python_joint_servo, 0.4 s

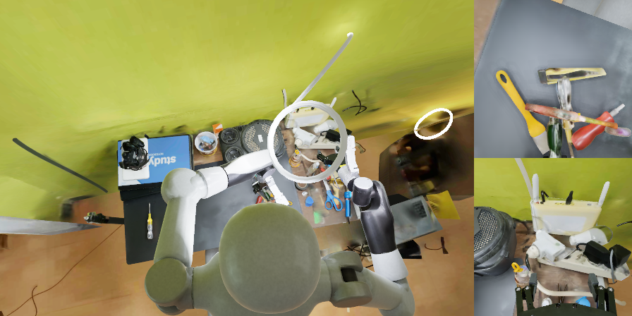R joints -18 44 15 -119 51 46 -4, 458 -332 212, 81 14 -57, 16 -99 -2, 69. L joints -75 -5 114 -56 -5 1 -62, 371 -73 24, -11 -6 -99, -48 88 0, 17. Camera 33 40 1360, 34 0 -94, -6 -100 -2
right.servo_j([-0.317, 0.774, 0.256, -2.078, 0.884, 0.804, -0.078])
right.gripper.move(0.069)
left.servo_j([-1.309, -0.085, 1.993, -0.984, -0.087, 0.015, -1.091])
left.gripper.move(0.017)

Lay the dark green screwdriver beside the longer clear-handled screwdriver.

left.servo_j([-1.402, 0.006, 1.966, -1.120, -0.109, 0.026, -1.137])
left.gripper.move(0.000)
